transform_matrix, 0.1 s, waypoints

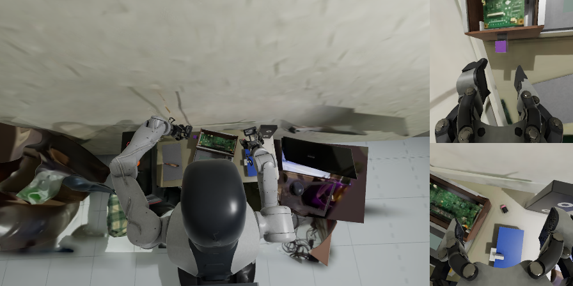R 454 -228 173, 77 15 -62, 22 -97 4, 115. L 523 155 84, 6 -59 -81, -93 27 -26, 37. Camera 70 -22 1280, 31 0 -95, -5 -100 -2
right matrix: 0.595 0.220 0.773 0.454 0.170 -0.975 0.146 -0.228 0.785 0.045 -0.618 0.173; gripper: 0.115
left matrix: -0.371 -0.926 0.061 0.523 -0.764 0.268 -0.588 0.155 0.528 -0.265 -0.807 0.084; gripper: 0.037

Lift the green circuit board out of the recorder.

right matrix: 0.621 0.298 0.725 0.460 0.255 -0.951 0.173 -0.213 0.742 0.078 -0.666 0.168; gripper: 0.106
left matrix: -0.386 -0.918 0.095 0.524 -0.786 0.273 -0.555 0.175 0.483 -0.288 -0.827 0.104; gripper: 0.038
